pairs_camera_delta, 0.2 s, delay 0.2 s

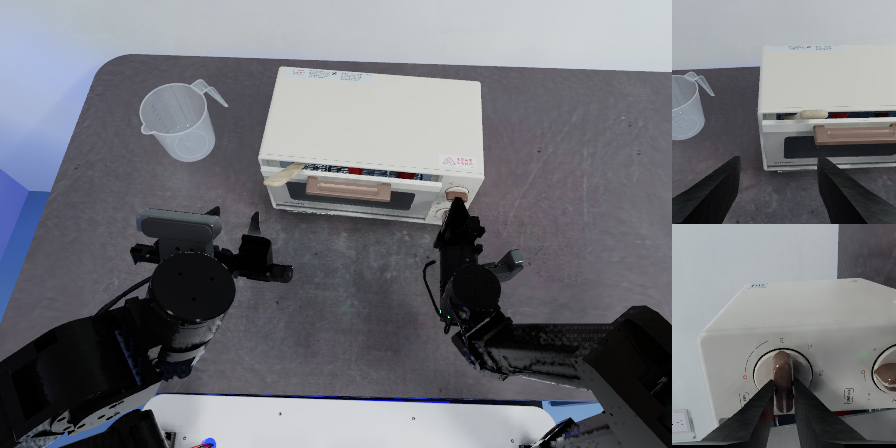R 197 -32 702, 10 -88 45, -3 45 89, 12. L -119 -6 507, 15 -63 76, 99 14 -9, 47. Camera 774, -1 -43 -90

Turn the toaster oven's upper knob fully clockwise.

R: position x=+1 y=+0 z=+0 rotation rx=+0.0 ry=+0.1 rz=+0.2 grip=+23 | L: position x=+0 y=+0 z=+0 grip=+1
